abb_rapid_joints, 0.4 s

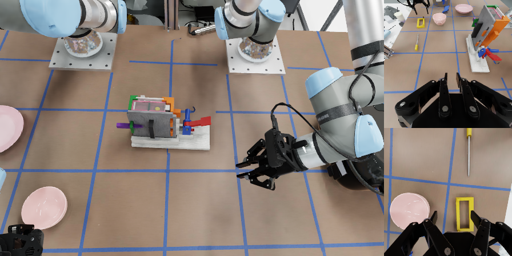R joints 83 -40 55 -104 -86 256, 814 -332 88, 0 6 -100, 99 12 1, 86. L joints -77 -111 -97 -73 52 108, 610 203 171, -2 -64 -77, -100 4 0, 27. Camera 826 17 823, -47 7 -88, 2 100 7
T_ROB_R: MoveAbsJ [82.7,-40.3,54.8,-104.2,-85.8,255.5], vmax, fine, tool0;
T_ROB_R: g_MoveTo 86.0;
T_ROB_L: MoveAbsJ [-77.1,-111.0,-96.8,-73.2,51.7,108.2], vmax, fine, tool0;
T_ROB_L: g_MoveTo 27.3;

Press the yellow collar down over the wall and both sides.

T_ROB_R: MoveAbsJ [82.1,-28.5,35.9,-97.4,-89.6,253.6], vmax, fine, tool0;
T_ROB_R: g_MoveTo 86.4;
T_ROB_L: g_MoveTo 27.8;
